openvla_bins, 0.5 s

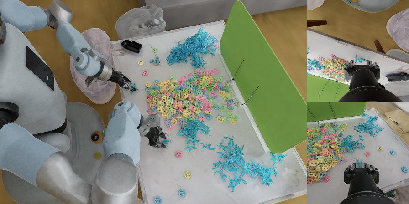R 50 178 1020, 48 44 76, -4 87 -49, 39. L -104 -82 1158, 53 23 82, -50 -69 52, 63. Camera 1005, 0 -46 -89

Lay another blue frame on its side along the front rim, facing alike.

130 129 130 128 128 128 24 128 128 128 128 128 128 157
